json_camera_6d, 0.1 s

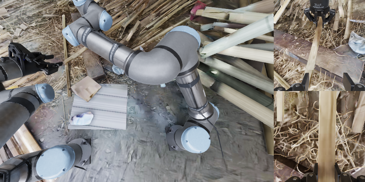R -255 -384 793, -2 10 99, 70 71 -6, 29. L -425 -163 589, 37 -42 83, 78 63 -3, 60. Camera 765, 7 -34 -94
{"right": {"position": [-0.255, -0.384, 0.793], "rotation": [0.710, -0.699, 0.081, 0.704, 0.708, -0.059], "gripper": 0.029}, "left": {"position": [-0.425, -0.163, 0.589], "rotation": [0.509, -0.657, -0.555, 0.778, 0.628, -0.030], "gripper": 0.060}}

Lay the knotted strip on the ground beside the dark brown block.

{"right": {"position": [-0.326, -0.294, 0.723], "rotation": [0.652, -0.734, 0.190, 0.752, 0.659, -0.034], "gripper": 0.000}, "left": {"position": [-0.425, -0.163, 0.589], "rotation": [0.510, -0.657, -0.556, 0.777, 0.628, -0.029], "gripper": 0.060}}
